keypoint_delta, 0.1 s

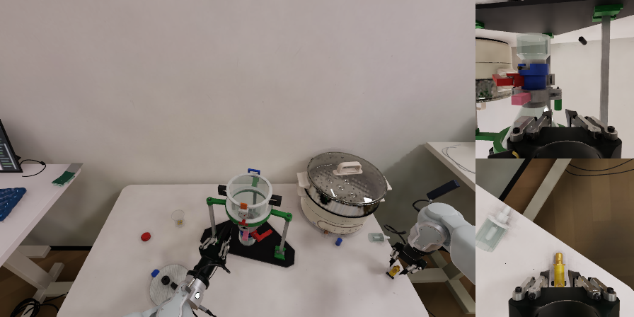R 548 810 348, 4 100 1, 55 -1 -84, 30. L -39 661 422, 43 0 90, -90 0 43, 22. Camera 833, -1 65 76, 100 1 0

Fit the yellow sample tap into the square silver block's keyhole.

R500500499516500477483501527 L500500500496500502504500498
